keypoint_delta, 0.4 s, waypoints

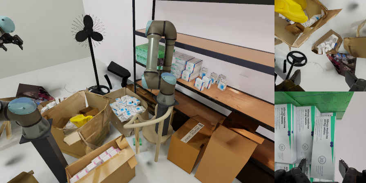R 349 583 1389, 75 21 62, 16 -98 14, 68. L -833 312 950, -14 88 46, -95 2 -32, 87. Camera 1399, 0 57 82, 100 0 0

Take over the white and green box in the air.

R501500500506461506493539495
